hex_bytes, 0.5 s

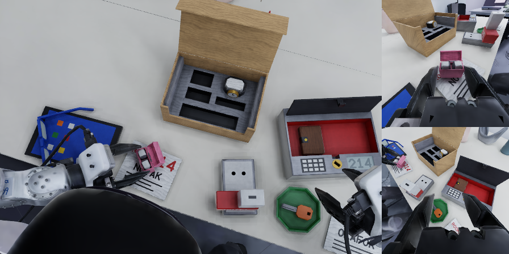R 223 540 83, -42 62 66, 85 2 53, 51. L -94 633 142, 88 33 35, 36 1 -93, 46. Camera 669, 0 95 31, 100 0 0

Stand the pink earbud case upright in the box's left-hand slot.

8E17458DA9227A47477C389E8057BD7E6800808FFF
